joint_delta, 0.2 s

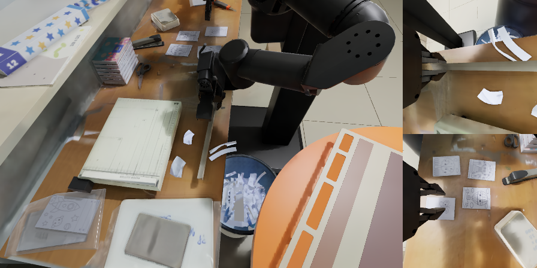R joints 69 -94 -47 -142 -143 28 -61, 243 -236 97, 10 11 -99, 1 -99 -11, 34. L joints 73 52 40 -148 161 -22 72, 147 335 49, -4 -24 -97, 100 -3 -3, 17. Camera 76 841 620, 14 -54 -83, -99 -15 -7

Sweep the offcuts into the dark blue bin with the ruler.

R500500500500500500500501 L503504504500501498499494
